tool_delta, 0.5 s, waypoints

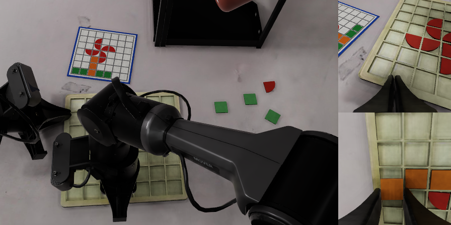R -23 673 203, -2 100 -9, -8 9 99, 23. L -131 687 337, 76 56 33, 40 -1 -92, 0. Camera 702, 9 89 45, 100 -10 0

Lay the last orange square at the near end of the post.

R506495509501496500489 L471508502499490497500
